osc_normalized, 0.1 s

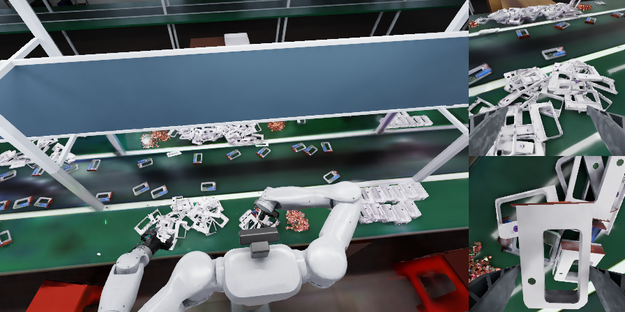R 345 -118 114, 20 -7 -98, 62 78 7, 64. L 258 397 195, 76 -33 -57, -40 -92 0, 83. Camera -124 74 1224, 62 -4 -78, -9 -100 -2

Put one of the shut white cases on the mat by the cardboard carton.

[0.000, -0.002, 0.002, 0.000, 0.000, 0.000, -0.23, 0.000, 0.000, 0.000, 0.000, 0.000, 0.000, -1.00]
